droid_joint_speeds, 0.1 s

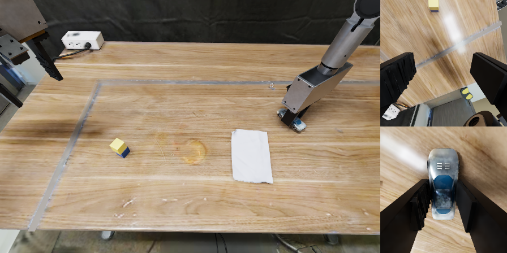R joints 73 60 -61 -73 137 67 8, 674 -302 27, -1 -1 -100, 54 -84 1, 32. L joints -51 57 -43 -88 -106 137 26, 592 285 210, 0 0 -100, -88 48 0, 72. Base. Head 0 54. Camera 338 -3 437, 59 0 -81, 1 -100 1

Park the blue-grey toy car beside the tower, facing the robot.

[0.22, 0.01, 0.02, 0.13, 0.10, 0.32, -0.07, 0.61, 0.00, 0.00, 0.00, 0.00, 0.00, 0.00, 0.00, 0.00, 0.000, 0.000, 0.00, 0.00, 0.00]
